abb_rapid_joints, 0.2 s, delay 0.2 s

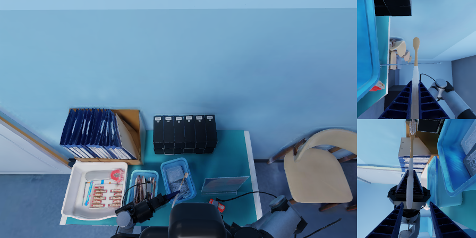R joints 126 -161 -53 -133 -87 -68 -66, 197 -6 208, 61 79 -5, 6 -11 -99, 46. L joints 23 21 -7 -124 108 51 93, 264 31 219, 52 -85 0, 0 0 100, 12. Camera 57 15 1343, 49 1 -87, 1 -100 -1
T_ROB_R: MoveAbsJ [125.9,-160.8,-52.6,-132.6,-86.7,-67.7,-66.5], vmax, fine, tool0;
T_ROB_R: g_MoveTo 46.4;
T_ROB_L: MoveAbsJ [23.2,21.0,-7.3,-123.6,107.7,50.5,92.9], vmax, fine, tool0;
T_ROB_L: g_MoveTo 12.5;

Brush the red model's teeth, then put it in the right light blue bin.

T_ROB_R: MoveAbsJ [102.3,-141.1,-35.8,-138.1,-79.0,-49.5,-69.8], vmax, fine, tool0;
T_ROB_R: g_MoveTo 53.6;
T_ROB_L: MoveAbsJ [14.6,30.8,-2.9,-122.6,109.5,58.1,99.6], vmax, fine, tool0;
T_ROB_L: g_MoveTo 0.0;
